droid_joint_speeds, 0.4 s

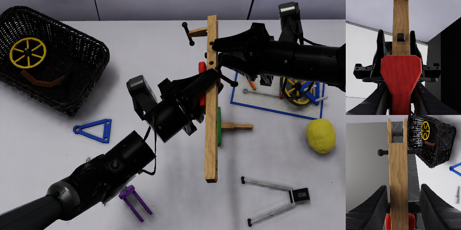R joints 9 105 -85 76 63 -7, 423 -68 309, 32 89 -32, -12 -29 -95, 32. L joints -42 97 -48 12 -53 -111, 359 -47 315, 62 -77 16, 11 29 95, 25. Camera 28 14 931, 40 0 -92, 1 -100 0

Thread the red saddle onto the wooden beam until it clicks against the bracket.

[0.00, -0.01, 0.01, 0.00, 0.00, 0.00, 0.68, 0.01, 0.00, 0.00, 0.02, 0.00, -0.01, 1.00]
